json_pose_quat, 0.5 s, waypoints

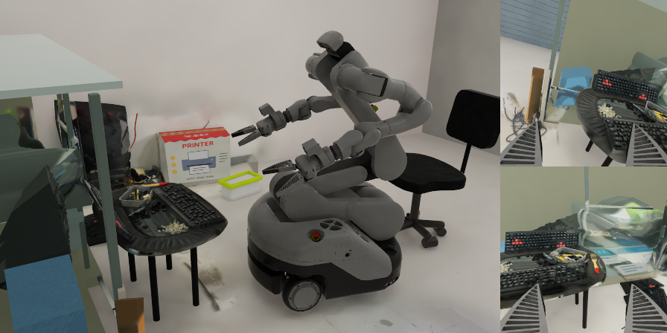R 336 -263 213, 93 0 -36, 1 -100 2, 119. L 334 257 202, 93 -1 -37, 10 -95 29, 119. Base. Camera 821 1755 837, -25 -91 -34, -97 26 0
{"right": {"position": [0.336, -0.263, 0.213], "rotation": [0.006, 0.825, 0.010, 0.565], "gripper": 0.119}, "left": {"position": [0.334, 0.257, 0.202], "rotation": [0.093, 0.818, 0.126, 0.553], "gripper": 0.119}, "base": [0.000, 0.000, 0.000]}

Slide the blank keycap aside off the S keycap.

{"base": [0.025, -0.003, -0.034]}
